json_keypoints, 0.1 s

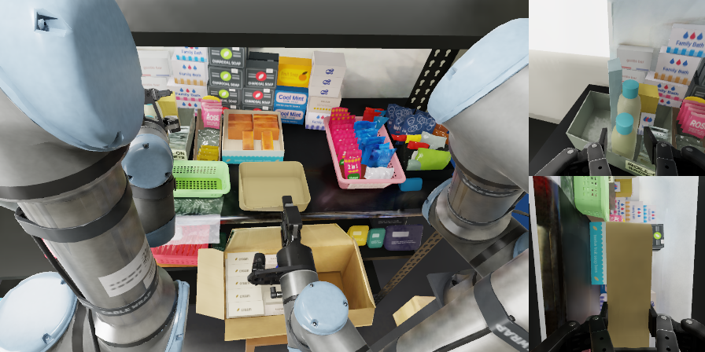R 241 -7 83, 100 -1 0, 0 0 100, 46. L 435 304 174, 84 20 -50, 23 -97 0, 47. Camera -175 125 725, 62 -11 -78, -11 -99 6
{"right": {"points": [120.9, -6.3, 82.0, 241.1, -7.3, 49.7, 240.8, -7.4, 115.5]}, "left": {"points": [333.9, 280.2, 233.6, 442.8, 271.1, 173.7, 427.5, 336.2, 173.5]}}

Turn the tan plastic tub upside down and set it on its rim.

{"right": {"points": [120.7, -6.3, 78.9, 240.7, -7.3, 66.5, 240.6, -7.3, 92.4]}, "left": {"points": [333.9, 280.2, 233.6, 442.7, 271.4, 173.8, 427.5, 336.0, 173.5]}}
